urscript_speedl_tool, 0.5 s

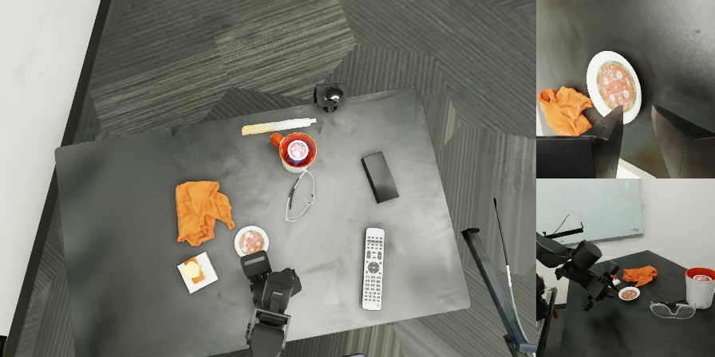R -38 1167 -25, -19 77 61, 23 64 -73, 23. Camera 1211, -1 99 17, 100 1 0

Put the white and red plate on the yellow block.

speedl(in_tool([0.001, 0.000, 0.023, 0.00, 0.00, -0.01]), a=5)
rq_move(204)
